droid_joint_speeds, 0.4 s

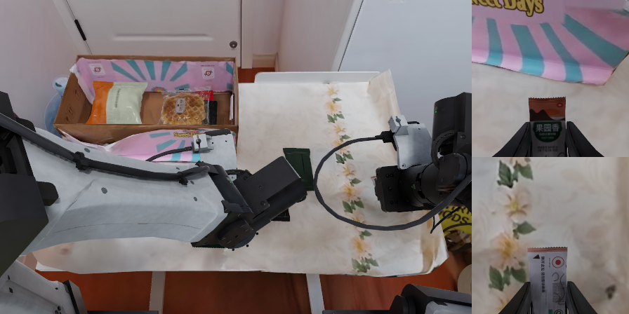R joints -10 61 28 -35 -6 -14, 222 -249 56, 39 5 -92, 10 -99 -1, 25. L joints -59 95 41 -22 -45 -65, 247 49 44, 70 22 -68, 23 -97 -7, 25. Camera -25 5 570, 52 0 -86, 0 -100 0

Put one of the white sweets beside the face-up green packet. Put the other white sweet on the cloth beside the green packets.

[0.00, -0.01, -0.01, 0.00, -0.01, 0.00, 0.77, -0.01, -0.01, -0.01, 0.03, -0.01, 0.01, 0.77]
